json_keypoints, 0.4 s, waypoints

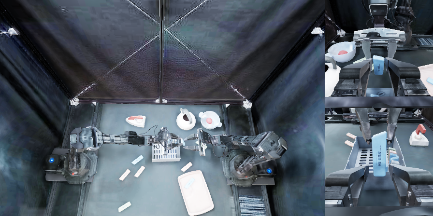R 114 -139 115, -3 95 -31, 100 3 -2, 32. L 114 -110 156, 4 -98 -18, -100 -4 1, 20. Camera -211 -2 1252, 44 0 -90, 1 -100 1
{"right": {"points": [117.9, -253.6, 152.2, 88.1, -140.2, 115.8, 140.2, -138.7, 115.0]}, "left": {"points": [109.6, 7.9, 177.5, 94.3, -110.9, 156.5, 134.1, -109.3, 156.1]}}

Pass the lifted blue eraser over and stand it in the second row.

{"right": {"points": [117.9, -255.4, 150.5, 88.3, -142.3, 112.7, 141.6, -141.1, 111.8]}, "left": {"points": [98.3, 38.7, 195.1, 99.1, -77.6, 164.1, 119.0, -76.1, 165.4]}}
